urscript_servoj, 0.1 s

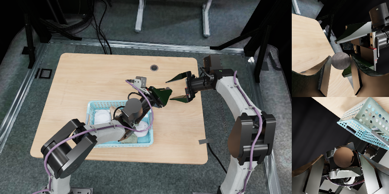R joints 6 121 100 -49 -53 73, 428 -105 169, 12 81 -57, -80 -27 -54, 70. L joints -43 117 61 59 -7 -40, 420 -80 177, 81 -58 6, -47 -59 65, 38. Camera 18 -3 871, 47 1 -88, 4 -100 1
servoj([0.1119, 2.1131, 1.7473, -0.8559, -0.9163, 1.2768]) # right
rq_move(50) # right
servoj([-0.7492, 2.0350, 1.0691, 1.0298, -0.1245, -0.6969]) # left
rq_move(144) # left

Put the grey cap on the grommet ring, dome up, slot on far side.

servoj([0.1137, 2.1156, 1.7527, -0.8654, -0.9082, 1.2750]) # right
rq_move(167) # right
servoj([-0.7486, 2.0314, 1.0702, 1.0333, -0.1247, -0.6941]) # left
rq_move(174) # left
